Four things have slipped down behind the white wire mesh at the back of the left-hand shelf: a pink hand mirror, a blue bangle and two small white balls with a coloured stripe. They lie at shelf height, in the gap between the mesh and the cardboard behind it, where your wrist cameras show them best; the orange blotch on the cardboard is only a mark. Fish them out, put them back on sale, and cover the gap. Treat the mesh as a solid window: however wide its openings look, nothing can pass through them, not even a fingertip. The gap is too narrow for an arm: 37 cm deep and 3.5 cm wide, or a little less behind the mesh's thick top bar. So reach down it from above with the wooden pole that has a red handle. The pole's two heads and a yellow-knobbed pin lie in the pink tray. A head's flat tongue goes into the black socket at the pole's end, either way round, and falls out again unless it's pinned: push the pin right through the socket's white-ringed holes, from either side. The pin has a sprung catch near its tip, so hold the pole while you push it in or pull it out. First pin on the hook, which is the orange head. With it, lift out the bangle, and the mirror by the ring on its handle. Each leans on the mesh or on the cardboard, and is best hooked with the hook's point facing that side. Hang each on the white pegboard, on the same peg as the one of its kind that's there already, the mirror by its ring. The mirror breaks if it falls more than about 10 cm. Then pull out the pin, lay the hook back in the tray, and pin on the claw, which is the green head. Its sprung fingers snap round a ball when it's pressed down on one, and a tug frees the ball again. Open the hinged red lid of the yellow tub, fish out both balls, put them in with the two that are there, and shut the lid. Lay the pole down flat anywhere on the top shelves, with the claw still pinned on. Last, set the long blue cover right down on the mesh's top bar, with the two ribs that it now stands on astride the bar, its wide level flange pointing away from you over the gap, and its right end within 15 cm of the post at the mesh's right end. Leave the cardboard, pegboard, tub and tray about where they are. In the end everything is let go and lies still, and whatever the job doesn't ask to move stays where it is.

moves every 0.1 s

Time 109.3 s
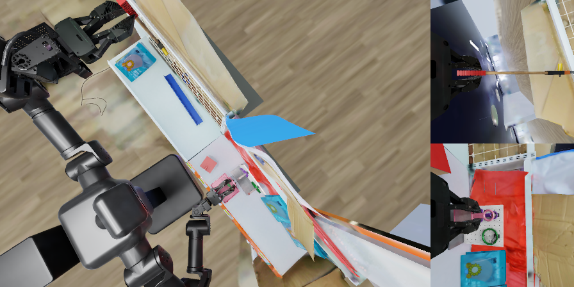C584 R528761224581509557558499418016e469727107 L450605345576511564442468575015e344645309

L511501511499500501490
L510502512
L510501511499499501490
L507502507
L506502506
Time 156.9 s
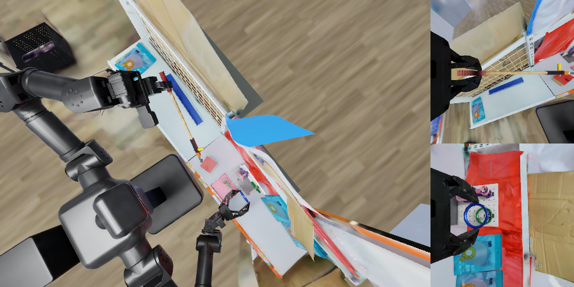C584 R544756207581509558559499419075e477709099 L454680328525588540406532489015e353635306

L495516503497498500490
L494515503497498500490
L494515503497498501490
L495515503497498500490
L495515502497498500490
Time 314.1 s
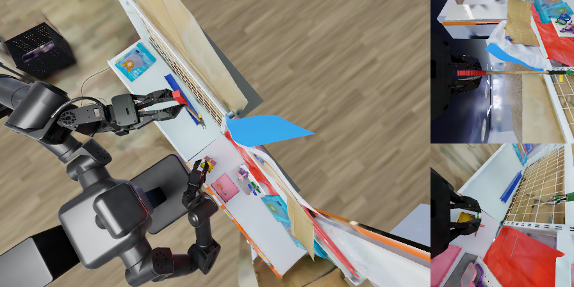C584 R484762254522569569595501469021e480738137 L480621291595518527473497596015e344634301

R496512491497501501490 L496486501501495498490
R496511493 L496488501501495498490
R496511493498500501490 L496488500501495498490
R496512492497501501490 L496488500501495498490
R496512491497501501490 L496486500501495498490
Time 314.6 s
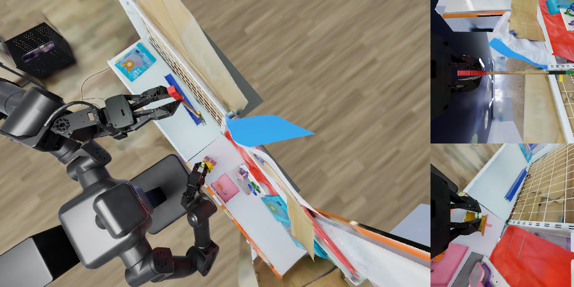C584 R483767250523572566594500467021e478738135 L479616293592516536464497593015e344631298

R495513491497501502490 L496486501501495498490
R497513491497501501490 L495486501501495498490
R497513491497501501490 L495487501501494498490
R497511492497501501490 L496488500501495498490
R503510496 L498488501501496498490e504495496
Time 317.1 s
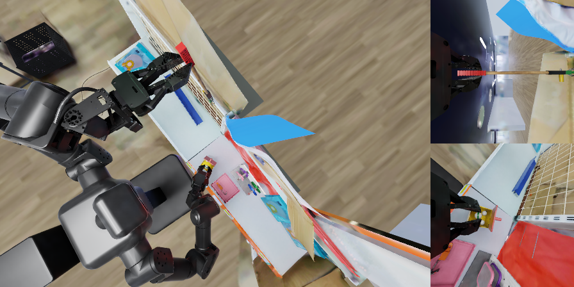C584 R488779245522577560594500465021e477738132 L487600309578513561439498579015e358617287

L509500507
L507500507
L506500506
L506499505
L506500504500500501490
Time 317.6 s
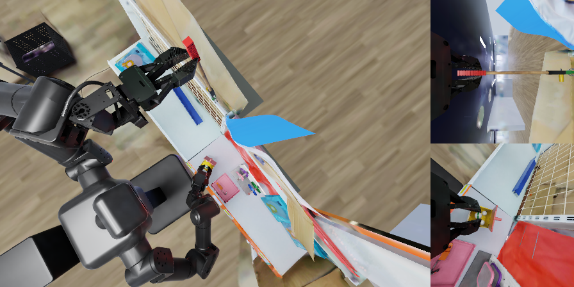C584 R488779245522577560594500465021e477738132 L491600312578513561438498579015e361616287

L505500504
L504499504
L504499504
L504499503
L504500503499500500490
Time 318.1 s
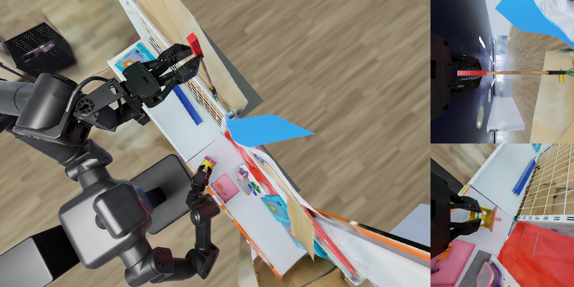C584 R488779245522577560594500465021e477738132 L492600314578514561438498579015e362616287

L504500503
L504500503
L504500503
L504499504
L504499504500501501490
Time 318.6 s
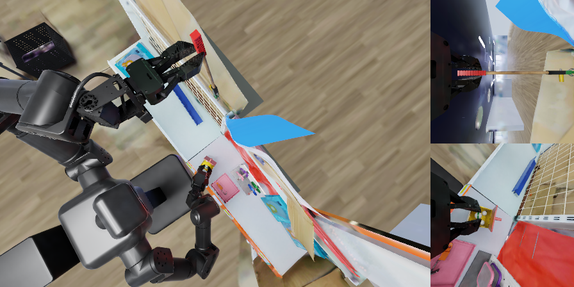C584 R488779245522577560594500465021e477738132 L494600315578515561439499579015e364615287

L504500503
L503499502
L502500501
hold
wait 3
R500504502 L505503502
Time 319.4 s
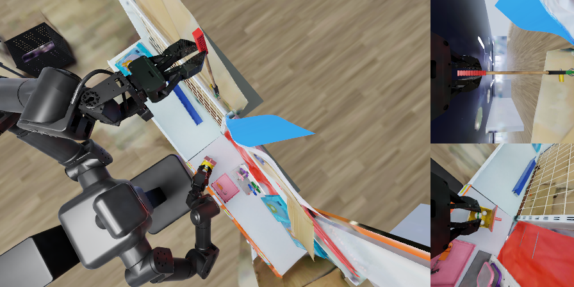C584 R488779245522577560594500465021e477738132 L495600316578515560439498579015e365615287

R500507503500499500490 L509506504499500501490
R500509503 L511510505499500502490
R502507502 L508507504499499502490
R501506502 L507509505
R502505502500499500490 L507511505499500502490
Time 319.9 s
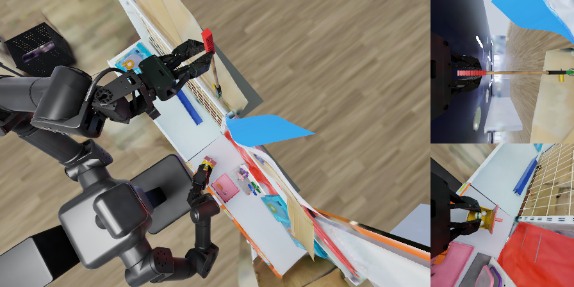C584 R488783247521577560594501466021e477738132 L500604318578518561439498579015e369615287

R501506503 L507514506498500503490
R503506502 L506513506
R501504501 L504508503
R501503501 L504510503499500502490
R502504501 L506511504
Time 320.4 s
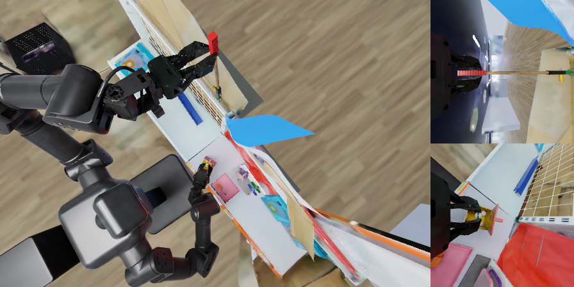C584 R488785248521577560594501466021e477738133 L503609321577521560439498579015e371615289

R502505502 L507513505498500502490
R502505502 L506514504
R501504502 L506513504498500502490
R501504501 L506514504
R502504501 L505513504499500502490
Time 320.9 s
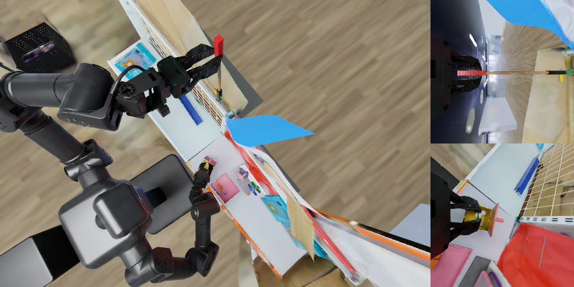C584 R489787249521577560594501467021e477738133 L506616323576525560439498579015e374616290

R502504501 L505514503
R502504502 L505515504499500502490
R502504502 L505516504498500502490
R501503501 L503510503
R501502500 L502510501
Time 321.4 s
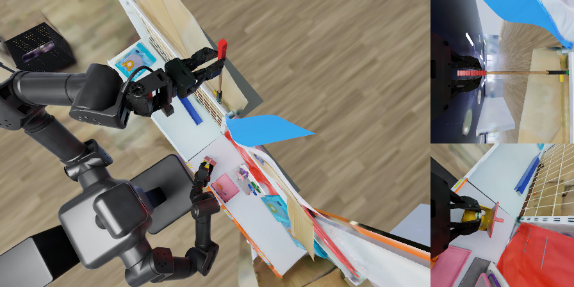C584 R489789250521577561594501467021e477738133 L508622325576528559439498579015e375617291

R502502500 L501513500
R502502500 L500517500
R502502499 L500516500
R501502499 L500516500
R501503499 L500516500
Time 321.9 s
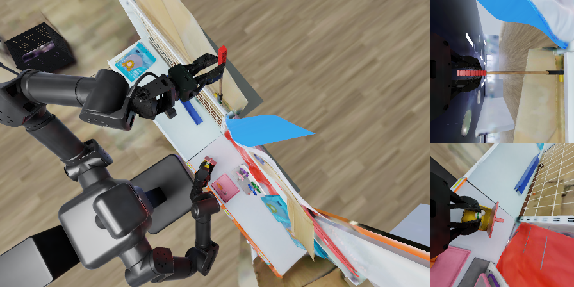C584 R490789251521577561594501467021e477738134 L508629324576528559439498579015e374618294

R501503499 L500516501
R501503499 L500511501499500501490
R501503498499500500514 L500512501
R501503498499500500509 L500513500
R500503498499500500507 L500516501
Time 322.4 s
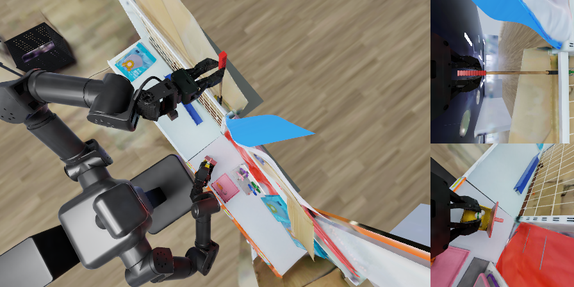C584 R490788251521576561594501467021e477738134 L508635325576528559439499579015e374620296

R500504498499500500507 L500516501
R500504497499500500507 L500516501
R500504497499500500507 L500517501500500501490
R500504497499500500507 L501516501
R500504497499500500507 L500513501
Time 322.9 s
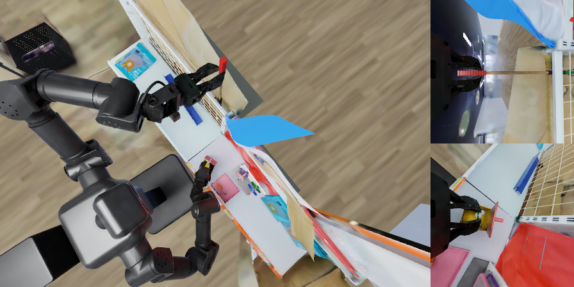C584 R490788251521576561594501467021e477738134 L509642325576529559439498579015e375622298

R500504497499500500507 L500513500
R500504497499500500507 L500514500
R500504497499500500507 L500517500499500501490
R500504497499500500507 L499517500
R500504497499500500507 L499516501
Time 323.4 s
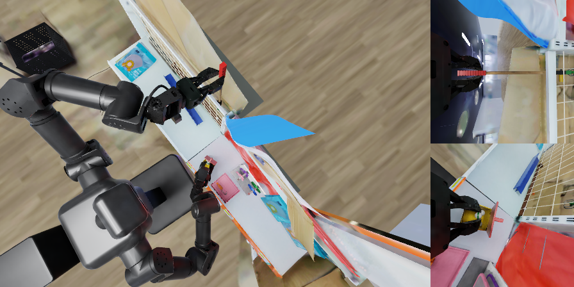C584 R490788251521576561594501467021e477738134 L509649325575529559439498579015e375623300

R500504497499500500507 L499516500
R500504497499500500507 L500516500
R500504497499500500507 L500513500e502507507
R498500495499500500507 L499513500e501507508
R497496493498500500507 L500514499
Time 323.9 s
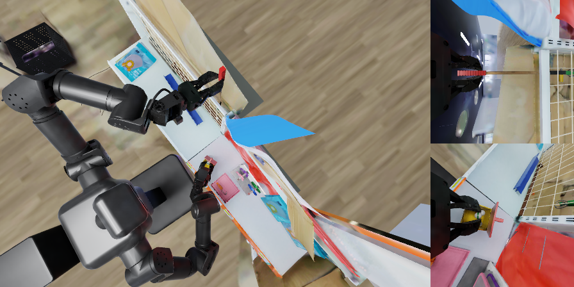C584 R490788250521577561594501467023e477738134 L509656325575529559439498579015e376626303

R496493492499500500506 L500515498
R497491494 L499516500
R497491493 L499517500
R498491493 L499517500
R498491494 L499517500
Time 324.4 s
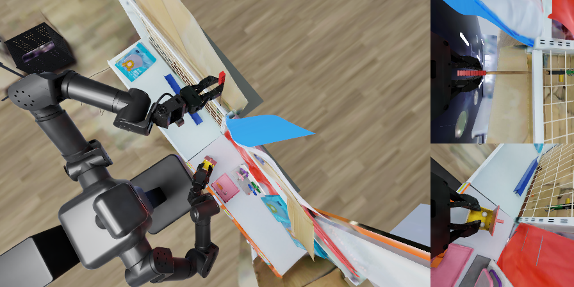C584 R487783248521577561594501467028e477738132 L509663325575529559439498579015e377628305

R499492495e497502500 L499513500
R497492494 L499513500
R494491493 L500514500
R493491492 L499517500
R494492491 L499517500
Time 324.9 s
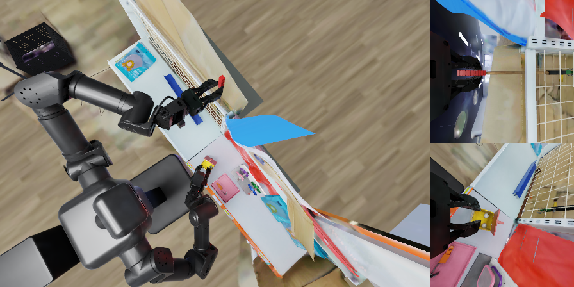C584 R485779245521577561594501467028e475738131 L509670325576529559439498579015e378630307

R495493491 L499515500
R495494492 L499514500
R497495493 L499511500
R499497495 L499510500
R501499497 L499509500
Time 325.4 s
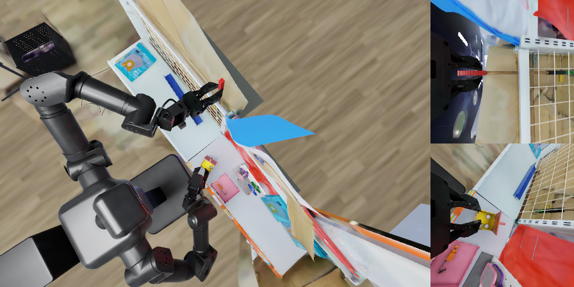C584 R482776242521577561594501467028e475738129 L509675325575529559439498579015e380632308

R501500498e505496499 L499510500
Re505496499 L499509500
R502501499 L499508500
R501500499 L500507500
L500505500
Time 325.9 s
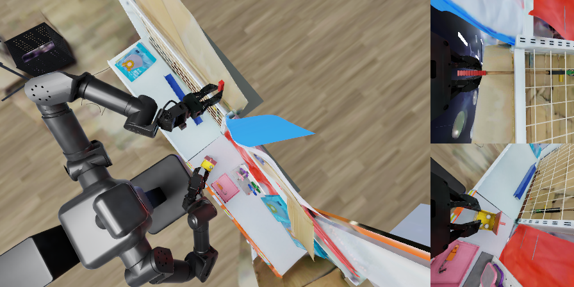C584 R482776242521577561594501467028e476737128 L509679325575530559439499579015e381633309

L499505500
L499505499
L499506499
L500506500
L500506500
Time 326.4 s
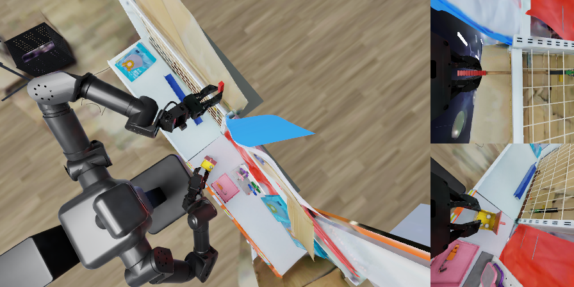C584 R483776242521577560594500467028e476737128 L509681325575530559439499579015e381634310

L499506500
L499505499
L499505500
L500506500
L500505500
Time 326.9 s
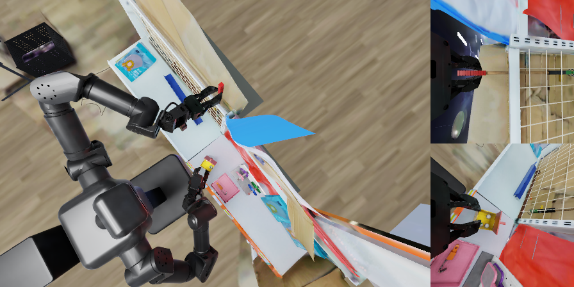C584 R483776242521577560594500467028e476737128 L509684325575530559439499579015e382635310

L499503499
hold
hold
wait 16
L500504500
L500509500501500500490
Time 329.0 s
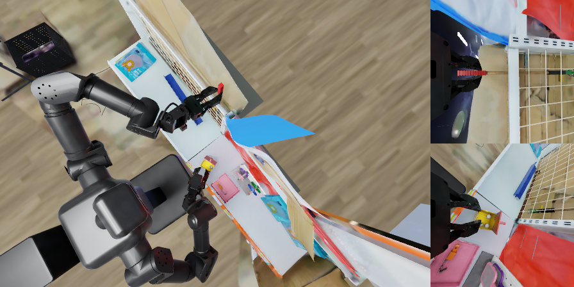C584 R483776242521577560594500467028e476737128 L508684325576529559439498579015e383635310

L499514500
L499517499
L500515500
L500514500
L499512500
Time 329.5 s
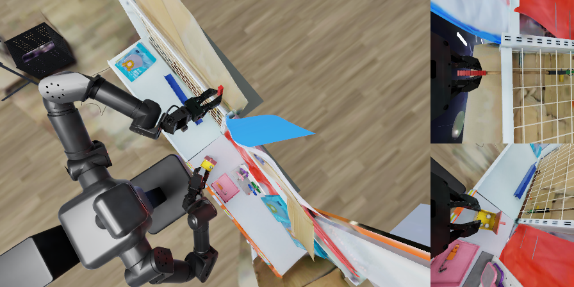C584 R483776242521577560594500467028e476737128 L508690325575529559439498579015e385637311

L499512499
L500512499
L500512500
L500512500
L499514500
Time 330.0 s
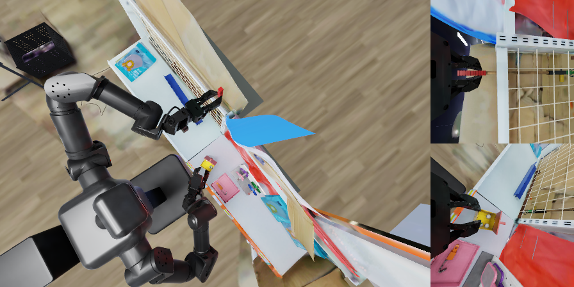C584 R483776242521577560594500467028e476737128 L508694325576528559439498579015e387639312

L499511500
L499507500
L500494500
L500484500
L502474499
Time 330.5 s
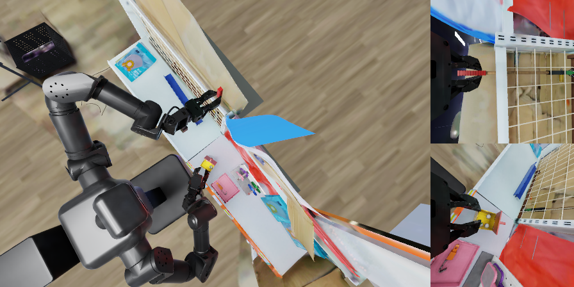C584 R483776242521577560594500467028e476737128 L508693325575530559439497579015e386638312

L502471499
L502472500
L502473500
L501482500
L501492499
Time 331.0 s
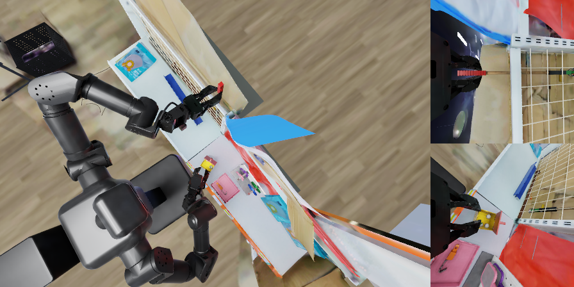C584 R483776242521577560594500467028e476737128 L508682325575529559439497579015e382634309

hold
hold
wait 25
R503483512505498498517 L500480500
R506465524511496497517 L500461500
R510457531514496496513 L501444500
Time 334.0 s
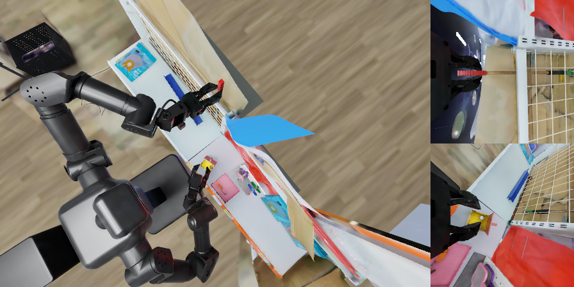C584 R484768248521570568595501470042e477736129 L508674325575531559439497579015e379631308

R510459531513497496505 L501444500
R507473523510497497500 L501459500
R504486516507498498500 L500472500
R502495510504499498500e497502500 L499483500
R500496510504498499500 L500482500
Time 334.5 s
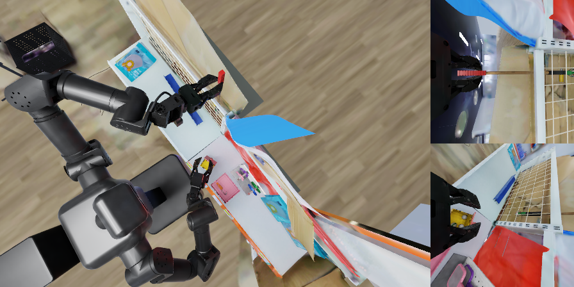C584 R487758258521558578597500474044e479736131 L508659325575530559439498579015e376627304

R499494511505498499500 L500481500
R502495510505498499500 L500481500
R500498507503498500500 L500485500
R502500507503499499500 L500485499
R502499510505499499500 L500485499
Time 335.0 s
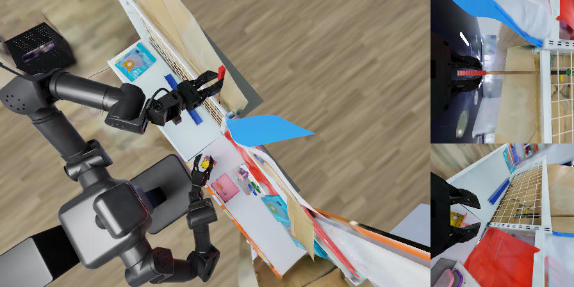C584 R489755263520551584597500476044e479736130 L508652325575530559439498579015e375625302

R501501510504498499500 L500481500
R501502510504498499500 L500482500
R502500511505499499500 L500482500
R501501510504499499500 L500482499
R500502507503498499500 L499485499
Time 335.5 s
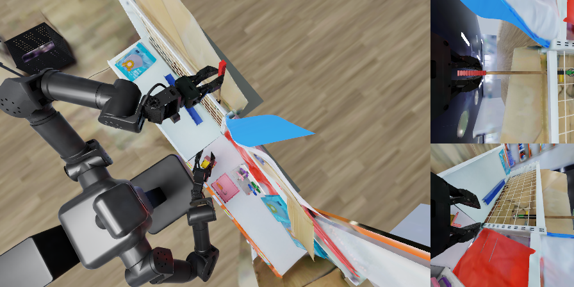C584 R490755267520544588598500478044e478736129 L508646325575530559439498579015e375623300

R499501504 L499485499
R500502501 L499484500
L500481500501500499490
L499482499
L499483499
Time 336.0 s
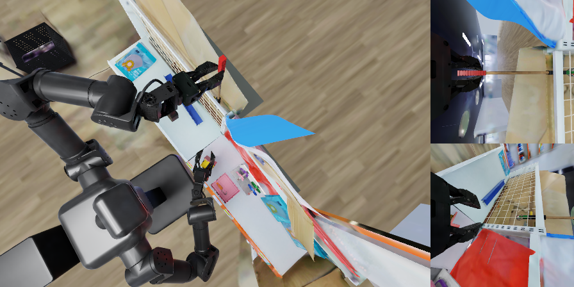C584 R490755268519543589598499480044e478736129 L508638325575530559439497579015e374621298

L499482499
L500485500
L500485500501500498490
L499485500
L499482499
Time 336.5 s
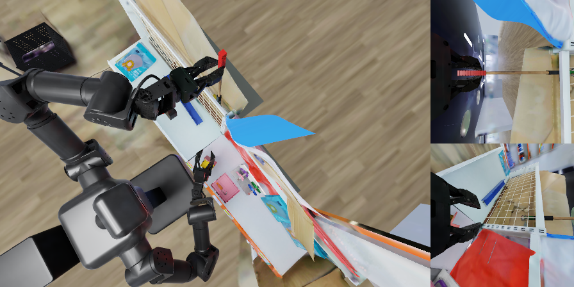C584 R490755268519543589598499480044e478736129 L508632325576529559439498579015e374620296

L500482499
L500482499
L499482500
L499485500
L498486499
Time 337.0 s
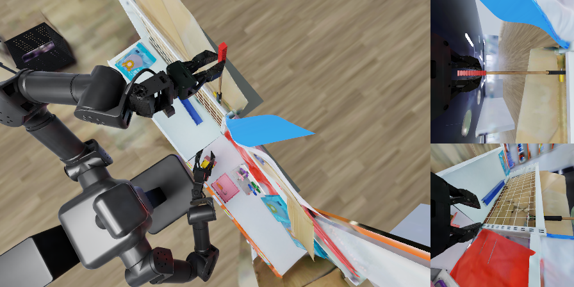C584 R490755269519543589598499480044e478736129 L508625325576528559439498579015e375618293

L497486497501500499490
L496482496
L495483496502500498490
L495482497e497500500
L495484497
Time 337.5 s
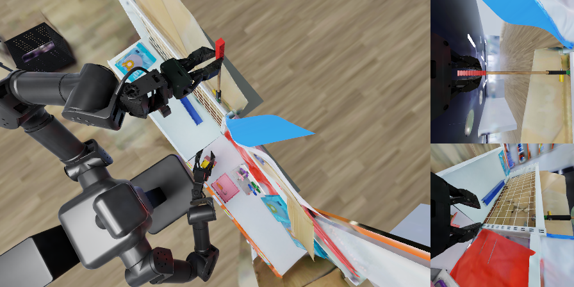C584 R490755269519543589598499480044e478736129 L506617323576526559439497579015e374617292

L496485498501500498490
L495487497
L493485495502500498490
L493484495502499497490
L493485495502499497490
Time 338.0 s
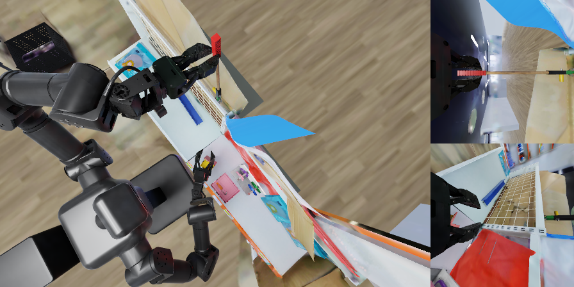C584 R490755269519543589598499480044e478736129 L503611321577522560439498579015e372617291

L493486495
L492485495502500498490
L492484495502500497490
L494489496
L494490496
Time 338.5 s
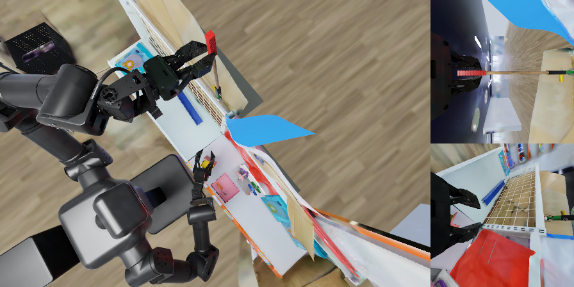C584 R490755269519543589598499480044e478736129 L501606319578519560439498579015e370616290

L493489494502500499490
L492485493502500498490
L491486492502500498490
L491487493
L491487493502500498490
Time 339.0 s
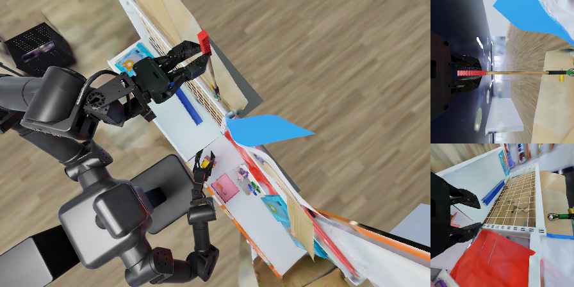C584 R490755269519543589598499480044e478736129 L497600315578516560439497580015e367615288

L492487494502500497490
L492491491
L492495488501501499490
L492496486
L491497487501501499490
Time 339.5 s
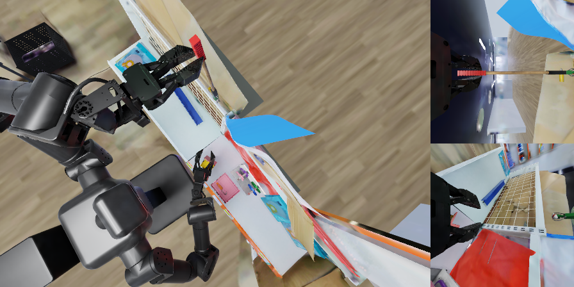C584 R490755269519543589598499480044e478736129 L494598311579514560440497580015e364615288

L492497487
L492497487501502499490
L492496487
L493496490
L493498489501501500490
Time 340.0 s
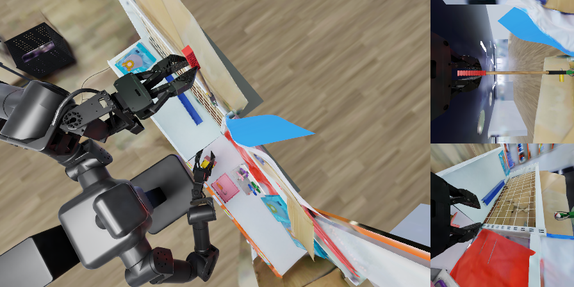C584 R490755269519543589598499480044e478736129 L490597304581512557442497582015e361616287

L493500488501502500490
L492501487500502500490
L492501487500502500490
L492500487501503499490
L492501487
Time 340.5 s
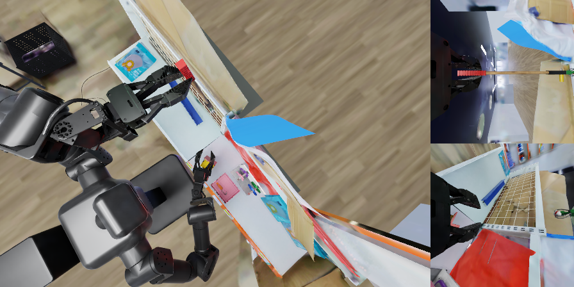C584 R490755269519543589598499480044e478736129 L487598298583512554446497584015e357617288

L494500489501502499490
L496505491501503500490
L497509494500504501490
L498512493500505501490
L498511493500505501490
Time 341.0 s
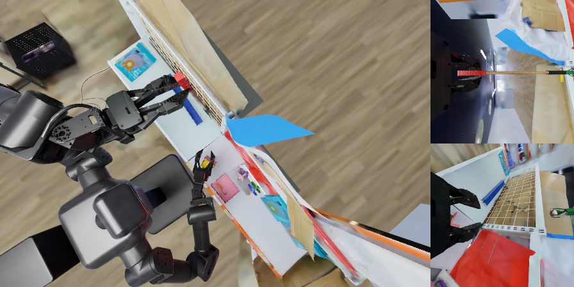C584 R490755269519542589598499480044e478736129 L486603294587513548452496588015e354620290

L498512493500506501490
L498511494500505500490
L499512496500504500490
L501513496500505501490
L501514497500505501490
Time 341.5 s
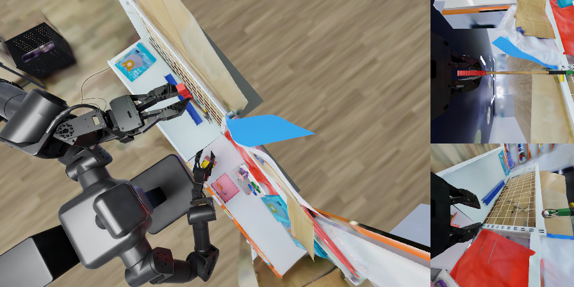C584 R490755269519542589598499480044e478736129 L486609291591514539461495592015e352624295

L501515499500505501490
L502516498500505501490
L502516499499505502490
L502516498499505502490
L501515499500504501490
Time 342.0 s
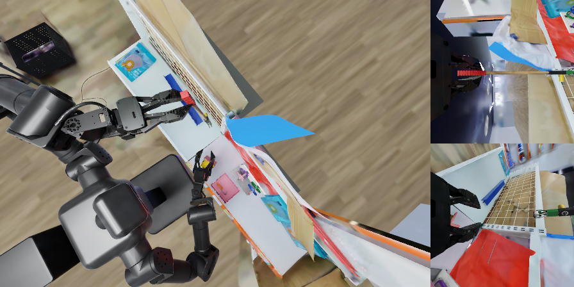C584 R490755269519542589598499480044e478736129 L486616289594516531470495595015e351628299

L502517498500504501490
L502516498499505502490
L502516498499505502490
L502515498499504501490
L502517498499505501490
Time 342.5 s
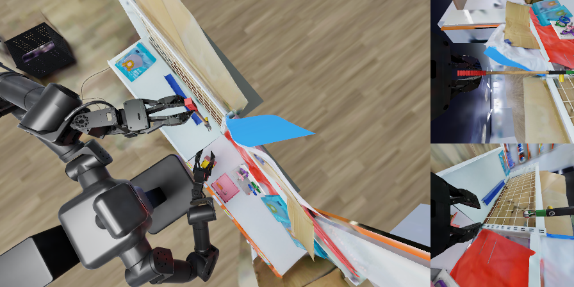C584 R490755269519543589598499480044e478736129 L487623287596518522479495598015e350633303

L502516498500505501490
L501511500
L502511498500503501490
L502513497500504501490
L502517498499505502490
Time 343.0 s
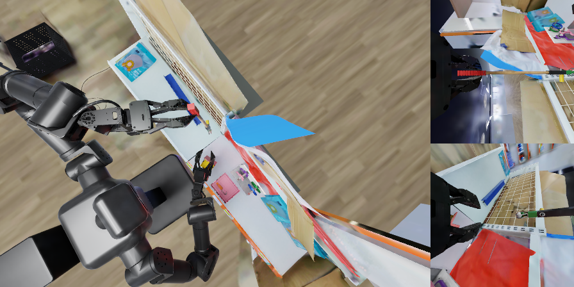C584 R490755269519543589598499480044e478736129 L488629286597520514486495599015e350636306

L502516497499505502490
L502516498499504502490
L503516497500504502490
L503516498500505501490
L501512499499503501490e502510507
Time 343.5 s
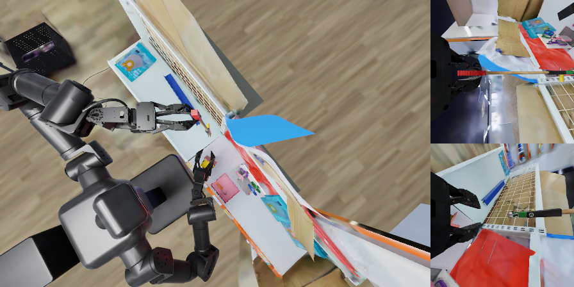C584 R490755269519543589598499480044e478736129 L489636284597522506495495600015e350640309

L501513499499503501490
L502512496500504501490
L503515496499505502490
L503516496499505501490
L503517497499504501490
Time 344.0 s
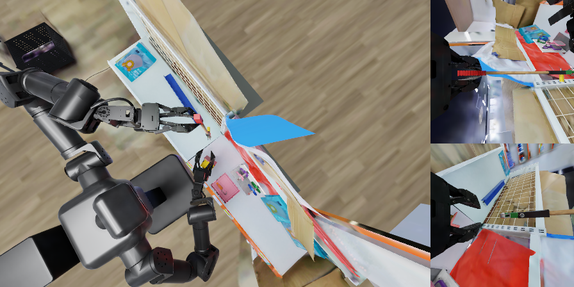C584 R490755269519542589598499480044e478736129 L490642282597524498503496600015e350644312

L502516496500504502490
L502515497500504502490
L502512498499504501490
L502512498499503501490
L502511498500503501490
